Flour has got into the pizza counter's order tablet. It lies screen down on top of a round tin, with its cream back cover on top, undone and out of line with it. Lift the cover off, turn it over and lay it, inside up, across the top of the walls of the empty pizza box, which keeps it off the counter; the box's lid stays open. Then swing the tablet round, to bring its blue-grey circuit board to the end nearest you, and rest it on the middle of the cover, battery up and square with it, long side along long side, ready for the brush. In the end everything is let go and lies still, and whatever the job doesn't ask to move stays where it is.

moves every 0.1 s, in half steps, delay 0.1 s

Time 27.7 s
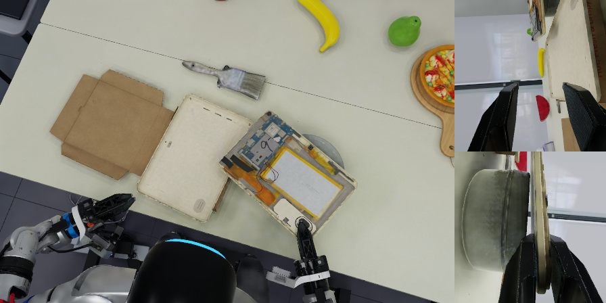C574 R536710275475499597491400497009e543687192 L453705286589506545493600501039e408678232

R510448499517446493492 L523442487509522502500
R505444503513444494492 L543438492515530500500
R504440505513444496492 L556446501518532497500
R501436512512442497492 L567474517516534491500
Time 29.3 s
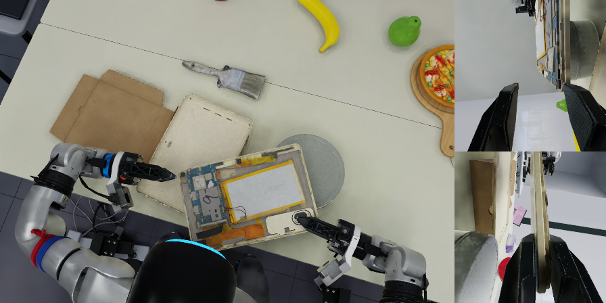C574 R533698275409505540489401488009e565676222 L474697295598495483508599514039e417683269

R505474511510502506492 L503496503
R504482507507502502492
R501494504
hold
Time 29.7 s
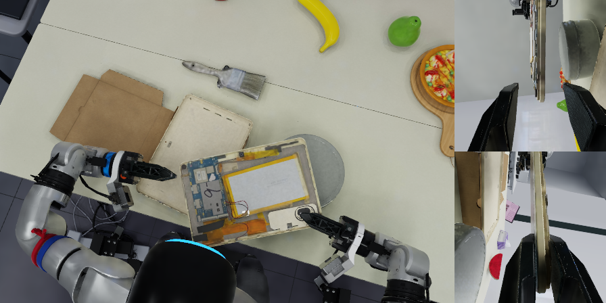C574 R533694277409501542491402484009e565675223 L474697295598495483508599515039e417683269

hold
hold
hold
hold
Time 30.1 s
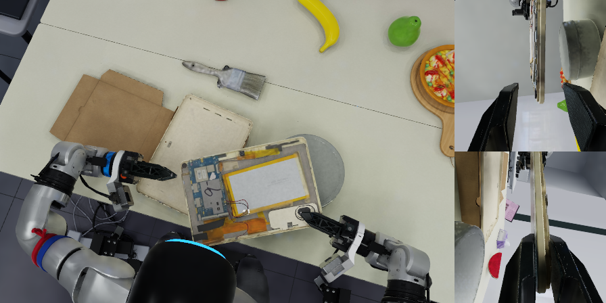C574 R533695277409502542491402484009e565675223 L474697295598495483508599515039e417683269

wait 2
R494500502 L506500498
R489500505 L512500497
R481498507 L517500495501500498500
R480498510 L519498495
R482496509 L517498495501498496500
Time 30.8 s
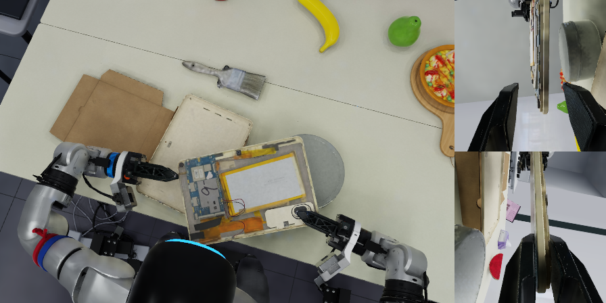C574 R531695277409502542490402485009e565676223 L476697295598495482508599515039e418684269

R484498509 L515496496
R487498506 L513496496
R485496506 L513496496501500496500
R483496507 L513498496
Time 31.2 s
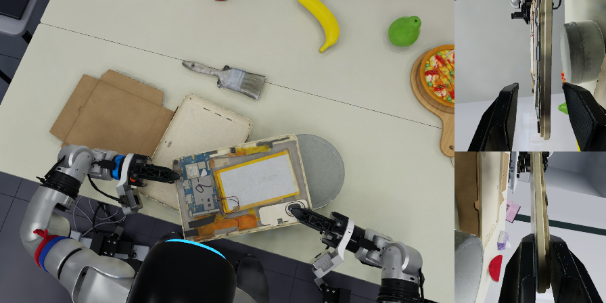C574 R528695279409502542490402485009e565677223 L479697294598493482509598515039e418686269

R487496506 L510498497
R493496504 L506498498
hold
hold
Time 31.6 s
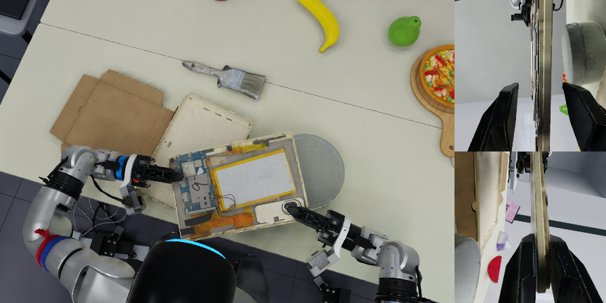C574 R527695279409502542490402484009e564678223 L480697294598493482510598515039e418686269

hold
hold
hold
hold
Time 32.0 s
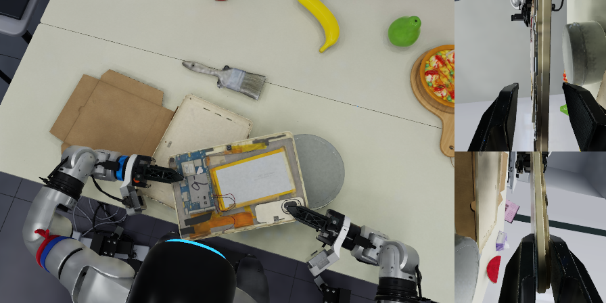C574 R527694280409502542491402484009e564678223 L480697294598492482510598515039e418686269

hold
hold
L500500500500500500461
L500500500500500500461
